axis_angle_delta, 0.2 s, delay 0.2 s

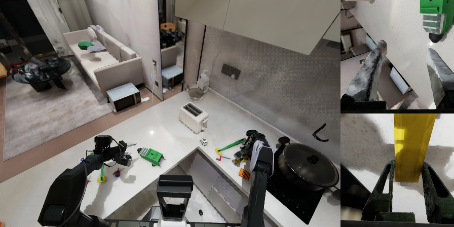R 445 -500 44, 5 -15 -99, 93 37 -1, 29. L 362 244 248, 61 -52 -61, -52 33 -79, 52. Camera -50 2 966, 70 3 -72, 4 -100 0

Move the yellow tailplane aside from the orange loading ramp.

right position: 0.3 0.1 -2.5; rotation: 0.01 0.52 0.85 1.8; gripper: 1.7
left gripper: 5.3
